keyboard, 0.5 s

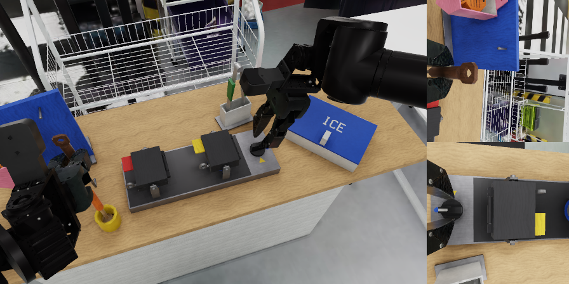R 112 655 453, -30 95 -8, -28 -1 96, 30. L -259 523 324, -23 56 80, 95 -5 31, 16. Camera 835, 0 83 56, 100 0 0

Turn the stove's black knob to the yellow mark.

R> x1 L> a62 f31 w57 q6 j2 x16
